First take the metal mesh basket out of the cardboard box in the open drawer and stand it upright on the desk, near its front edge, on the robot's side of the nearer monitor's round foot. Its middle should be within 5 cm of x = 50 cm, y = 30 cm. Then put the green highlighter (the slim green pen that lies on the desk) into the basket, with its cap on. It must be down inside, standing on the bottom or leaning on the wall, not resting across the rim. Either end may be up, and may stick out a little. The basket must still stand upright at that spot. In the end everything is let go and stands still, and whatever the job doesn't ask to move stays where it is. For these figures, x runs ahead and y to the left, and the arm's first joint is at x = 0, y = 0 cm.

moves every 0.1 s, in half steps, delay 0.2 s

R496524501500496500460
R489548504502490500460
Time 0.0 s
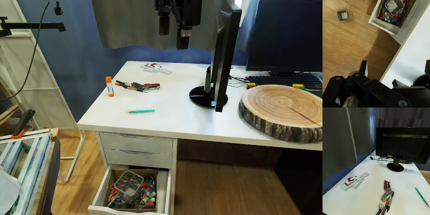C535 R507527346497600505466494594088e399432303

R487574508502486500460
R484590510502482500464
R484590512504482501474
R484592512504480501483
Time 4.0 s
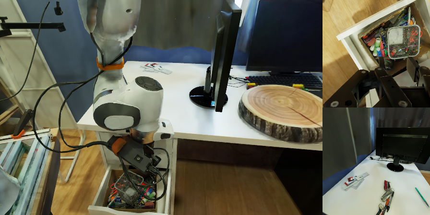C535 R481639355487599505417486554040e466470332

R502570514504492499500
R504564515504492499500
R504558515504492499500
R506548515505494497500
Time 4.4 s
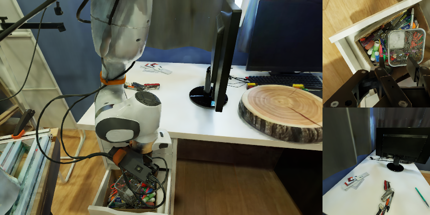C535 R479650356486599505415485550040e471480335

R508540513505494497500
R508534513505494497500
R508528511503494496500
R508526511502496498500
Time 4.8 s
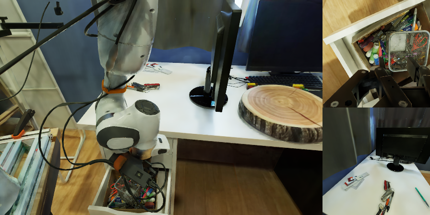C535 R478657357485599505414485548040e474487336

R508526511502496498500
R508526511503494496500
R507522509503494496500
R509516507503496496500
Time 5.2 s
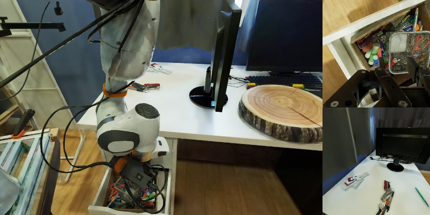C535 R478659357485599505414484548040e475490336

R509510507
R511506508
R511504506
R511504506
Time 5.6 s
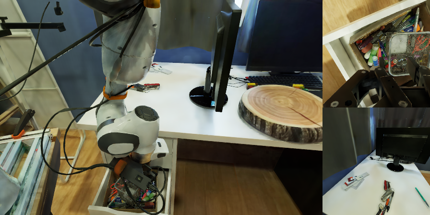C535 R477661357485599505413484547040e475492337

R511504506
R511504506
R511504506
R507504505
R506504503
hold
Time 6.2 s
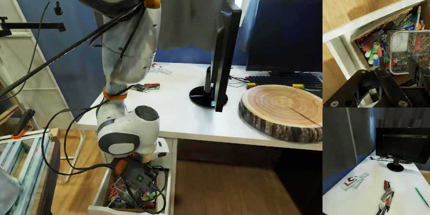C535 R478661358486599506413485547040e475492337

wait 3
R498516500
R496534501
R493558505
R491570507498500500500
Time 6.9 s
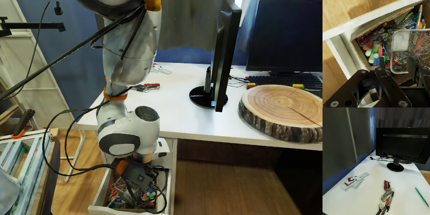C535 R479662359486599506413485546040e476494337

R493564507
R495560507
R499550504
R504544503496502497500
